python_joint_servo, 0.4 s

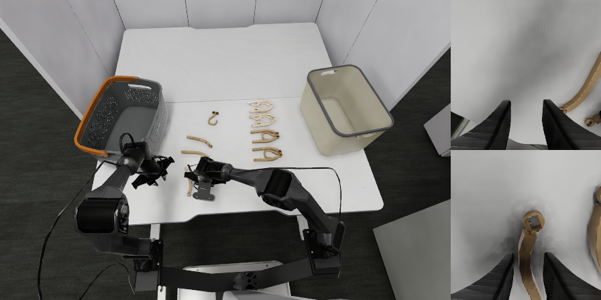R joints 59 135 -101 -8 54 -103, 264 104 24, 16 6 -98, 19 98 9, 26. L joints -3 88 -51 -6 58 -38, 249 272 111, -3 -7 -100, 57 -82 4, 28. Camera -117 46 993, 48 -3 -88, -6 -100 0
right.servo_j([1.038, 2.358, -1.763, -0.143, 0.945, -1.797])
right.gripper.move(0.026)
left.servo_j([-0.061, 1.537, -0.883, -0.107, 1.011, -0.658])
left.gripper.move(0.028)

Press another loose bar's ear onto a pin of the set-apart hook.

right.servo_j([1.034, 2.377, -1.764, -0.143, 0.947, -1.792])
